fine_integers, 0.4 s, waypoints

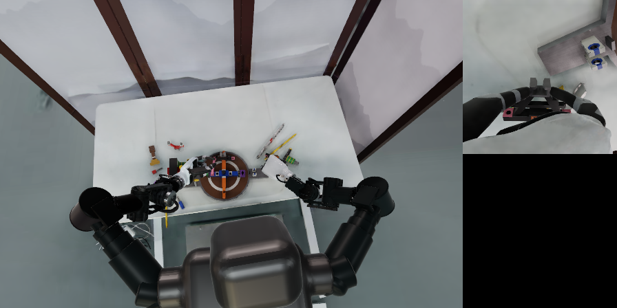R 407 -163 65, 26 -12 -96, 45 89 1, 21, tips -30 132 183, -35 170 191, -34 130 137, -57 133 135, -75 133 133. L 409 70 220, 25 -97 6, 83 18 -52, 25, tips 47 129 181, 54 170 189, 48 129 136, 70 130 131, 89 132 128. Camera 40 19 1244, 36 -2 -93, -8 -100 -2
40689,-16271,6508,6704,27752,-778,2109,-2987,13180,18299,-3513,16951,19116,-3436,13029,13714,-5705,13260,13540,-7538,13263,13332,40876,7016,21991,6389,15813,-14634,2535,4721,12880,18142,5385,16987,18947,4791,12907,13563,6956,13015,13106,8860,13211,12809

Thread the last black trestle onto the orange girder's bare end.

38613,-18186,6000,6742,27811,-855,0,-2989,13175,18302,-3521,16994,19127,-3436,13029,13714,-5705,13260,13540,-7538,13263,13332,40875,7017,21985,6393,15802,-14637,2703,4705,12938,18113,5369,16903,18929,4791,12907,13563,6949,13018,13090,8860,13211,12809
